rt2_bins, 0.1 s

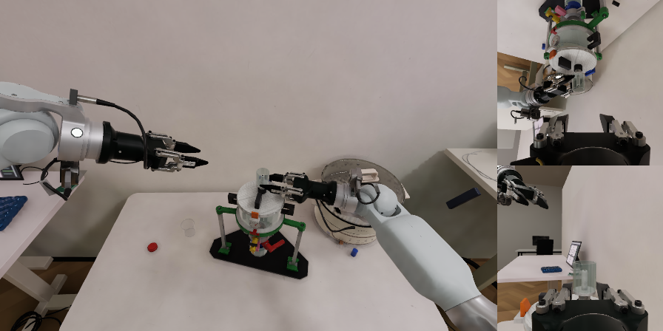R 578 -43 370, 24 97 0, 97 -24 0, 36. L 503 109 519, 45 -74 -50, 86 51 0, 48. Camera 100 -9 833, 76 2 -65, 2 -100 -1

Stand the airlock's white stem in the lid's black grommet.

0 128 128 128 128 128 128 120 128 128 128 128 128 128 115
